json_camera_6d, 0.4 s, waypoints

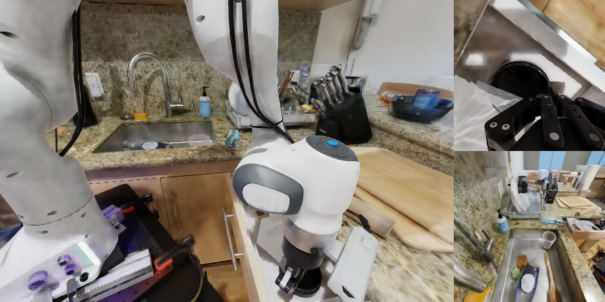R 144 298 414, 0 89 46, -71 32 -62, 7. Camera 508, 0 -89 -46
{"arm": {"position": [0.144, 0.298, 0.414], "rotation": [0.702, 0.328, -0.633, -0.713, 0.319, -0.625], "gripper": 0.007}}

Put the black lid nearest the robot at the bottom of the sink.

{"arm": {"position": [0.134, 0.162, 0.349], "rotation": [0.696, 0.332, -0.636, -0.718, 0.314, -0.621], "gripper": 0.000}}
